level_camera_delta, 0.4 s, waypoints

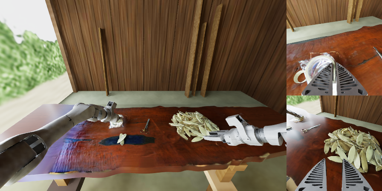R 395 532 504, -40 67 62, 84 0 54, 51. L -183 590 740, 25 67 70, 94 0 -34, 7. Base. Camera 638, 0 46 89, 100 0 0

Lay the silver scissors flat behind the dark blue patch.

R500500500500500500499 L502504498500500500519
